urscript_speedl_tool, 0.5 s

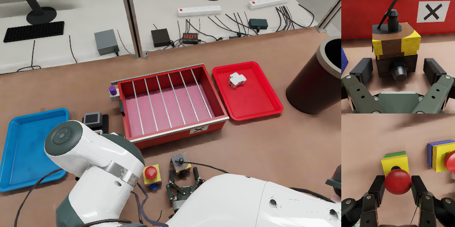R -193 661 105, -2 100 -3, 100 2 4, 46. L 46 773 163, -12 26 96, 99 0 13, 83. Camera 790, -1 88 48, 100 1 0

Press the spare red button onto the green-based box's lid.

speedl(in_tool([-0.005, 0.000, 0.003, 0.00, 0.00, -0.01]), a=5) # right
rq_move(236) # right
speedl(in_tool([0.000, 0.000, 0.000, 0.00, 0.00, 0.00]), a=5) # left
rq_move(0) # left
